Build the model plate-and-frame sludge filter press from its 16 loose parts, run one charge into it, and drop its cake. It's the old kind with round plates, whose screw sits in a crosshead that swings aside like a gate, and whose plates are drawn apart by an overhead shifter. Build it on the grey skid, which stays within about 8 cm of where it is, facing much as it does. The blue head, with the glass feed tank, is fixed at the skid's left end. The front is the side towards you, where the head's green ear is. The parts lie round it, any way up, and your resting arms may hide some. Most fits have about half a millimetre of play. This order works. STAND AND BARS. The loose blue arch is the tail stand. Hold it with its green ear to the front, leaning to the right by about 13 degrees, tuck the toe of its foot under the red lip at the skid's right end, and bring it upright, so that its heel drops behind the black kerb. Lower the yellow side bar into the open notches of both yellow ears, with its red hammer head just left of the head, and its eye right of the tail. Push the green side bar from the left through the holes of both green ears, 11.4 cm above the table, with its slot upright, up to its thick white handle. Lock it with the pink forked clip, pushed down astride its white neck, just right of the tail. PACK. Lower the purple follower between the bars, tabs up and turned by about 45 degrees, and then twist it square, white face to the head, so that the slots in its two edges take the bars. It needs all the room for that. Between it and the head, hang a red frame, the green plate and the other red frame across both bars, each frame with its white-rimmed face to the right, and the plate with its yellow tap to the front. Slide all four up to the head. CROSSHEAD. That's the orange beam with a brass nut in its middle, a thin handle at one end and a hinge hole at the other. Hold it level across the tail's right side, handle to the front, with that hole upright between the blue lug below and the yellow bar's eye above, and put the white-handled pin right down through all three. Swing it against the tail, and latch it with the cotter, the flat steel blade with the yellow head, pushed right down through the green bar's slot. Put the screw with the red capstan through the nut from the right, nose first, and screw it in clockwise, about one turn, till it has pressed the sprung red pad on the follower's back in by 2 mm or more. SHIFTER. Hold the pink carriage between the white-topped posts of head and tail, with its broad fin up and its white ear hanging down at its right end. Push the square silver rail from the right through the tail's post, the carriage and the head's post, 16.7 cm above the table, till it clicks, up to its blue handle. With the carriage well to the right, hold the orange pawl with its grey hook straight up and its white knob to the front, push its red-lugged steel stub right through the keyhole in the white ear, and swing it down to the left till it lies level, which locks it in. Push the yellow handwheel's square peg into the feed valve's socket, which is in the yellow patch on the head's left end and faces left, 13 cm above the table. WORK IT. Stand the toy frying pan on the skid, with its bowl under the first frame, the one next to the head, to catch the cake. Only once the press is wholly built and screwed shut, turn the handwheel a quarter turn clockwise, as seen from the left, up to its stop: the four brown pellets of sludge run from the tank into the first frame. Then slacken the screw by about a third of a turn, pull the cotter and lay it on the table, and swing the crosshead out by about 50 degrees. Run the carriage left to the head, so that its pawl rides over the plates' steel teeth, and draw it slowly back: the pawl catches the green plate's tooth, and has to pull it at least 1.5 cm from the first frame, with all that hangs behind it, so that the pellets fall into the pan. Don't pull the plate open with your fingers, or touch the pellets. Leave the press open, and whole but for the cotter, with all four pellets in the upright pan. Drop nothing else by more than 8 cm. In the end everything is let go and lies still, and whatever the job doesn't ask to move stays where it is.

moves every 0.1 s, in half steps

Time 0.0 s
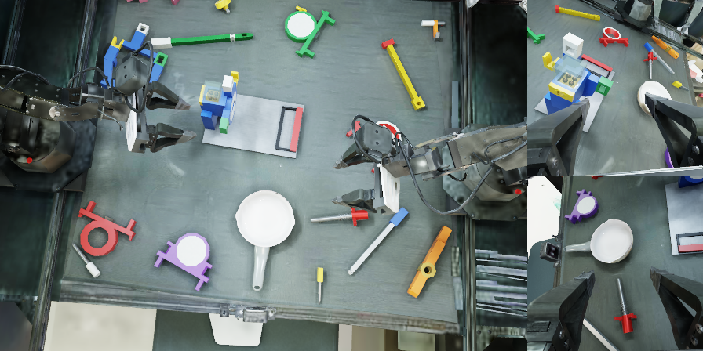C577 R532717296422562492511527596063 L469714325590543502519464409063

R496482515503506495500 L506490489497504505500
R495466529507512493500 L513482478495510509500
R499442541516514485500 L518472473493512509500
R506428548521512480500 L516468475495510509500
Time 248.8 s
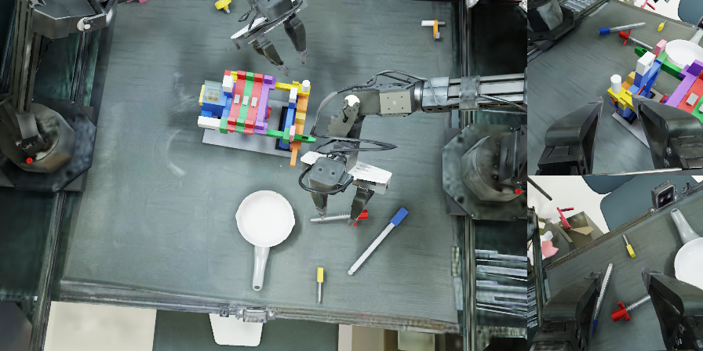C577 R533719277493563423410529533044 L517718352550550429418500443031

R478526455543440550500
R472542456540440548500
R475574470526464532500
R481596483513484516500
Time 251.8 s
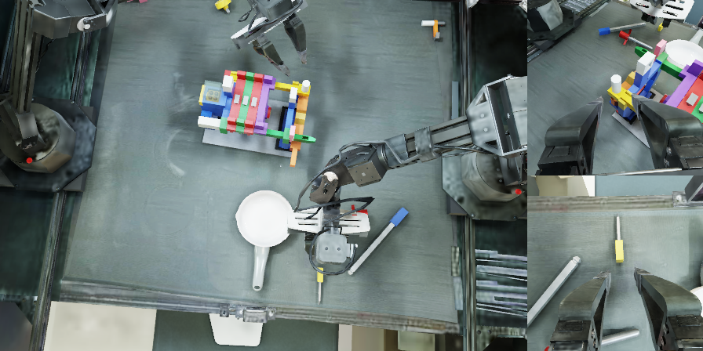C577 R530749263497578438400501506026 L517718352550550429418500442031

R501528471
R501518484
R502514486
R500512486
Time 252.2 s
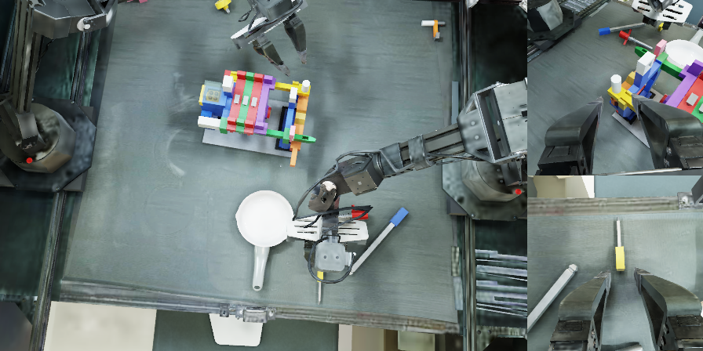C577 R530752260497578438400501506026 L517718352550550429418500442031

R501514484
R500514486
R502510488
R500510488
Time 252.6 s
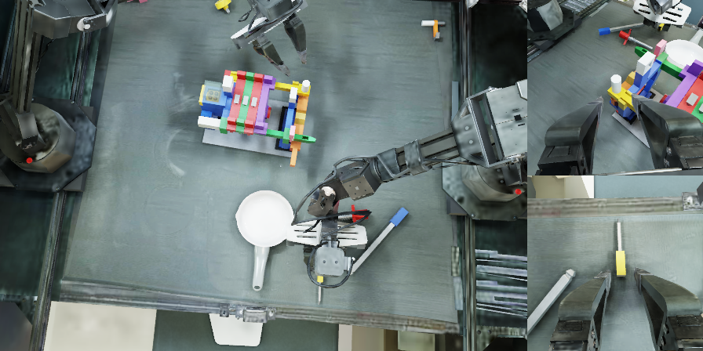C577 R530755258497578438400501506026 L517718352550550429418500442031

R500510488
R500506490
R503504491
R501500496
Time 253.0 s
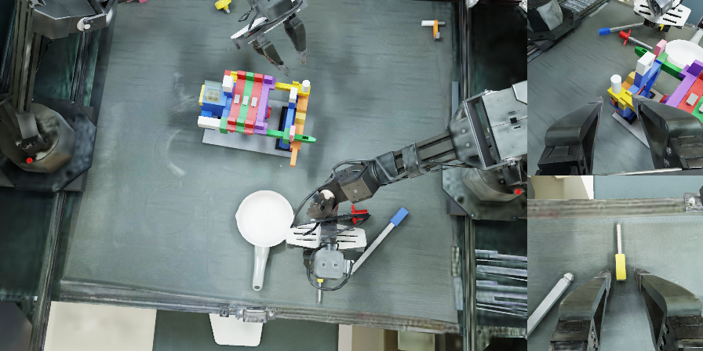C577 R529756257497578438400501506026 L517718352550550429418500443031

hold
hold
R503500495
R503500495
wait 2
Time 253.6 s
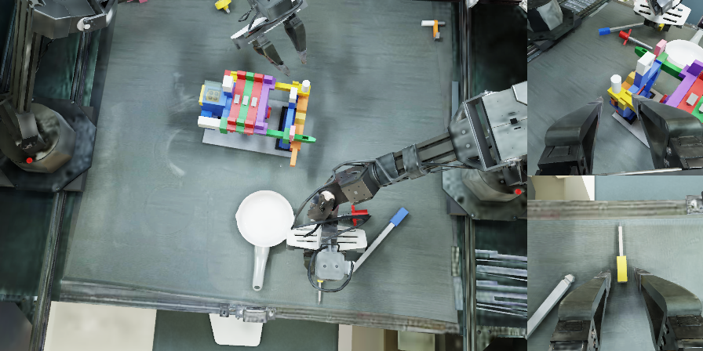C577 R530756257497578438400501505026 L517718352550550429418500443031

hold
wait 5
R498500500500500502474
R500500500500500502474
R500500500500500500487
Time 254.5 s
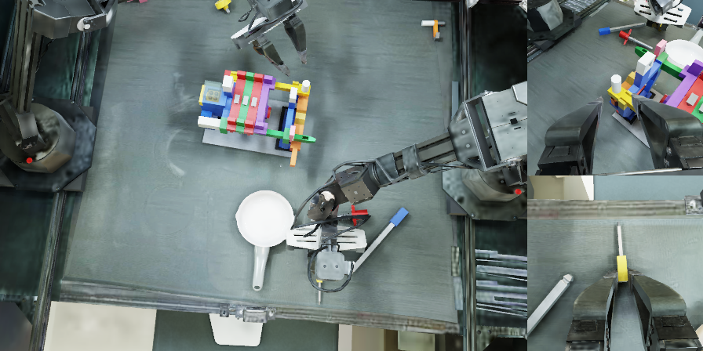C577 R529756257497578438400500505009 L517718352550550429418500442031

R502500500500500500491
R502500502500500500491
R500500502500500500491
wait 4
R500476500
R498452500
R491428520509490517491
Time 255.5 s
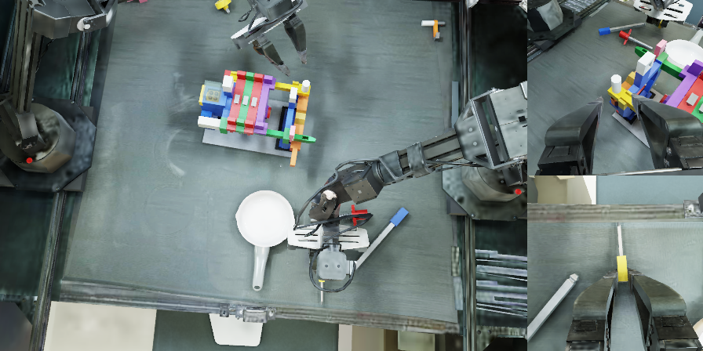C577 R530752257497579439400499504009 L517718352550550429418500442031

R483420541517480532491
R474428575530468548491
R468438599538460559491
R466444615545458564491
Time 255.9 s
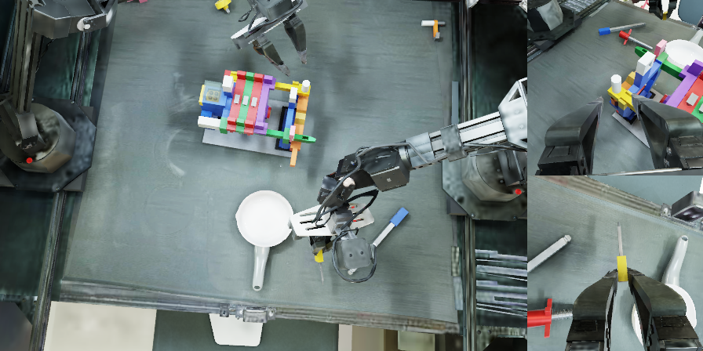C577 R526739269485586451407471478009 L517718352550550429418500442031

R469448621549458561491
R475446620554458558491
R475444620558458555491
R479438619561458551491
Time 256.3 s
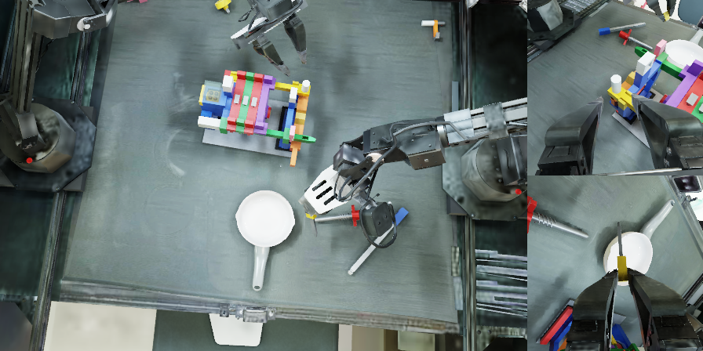C577 R522728288463589473433454441009 L517718352550550429418500442031

R483436618563458548491
R487430616566460544491
R491430615570462541491
R495434602567466536491
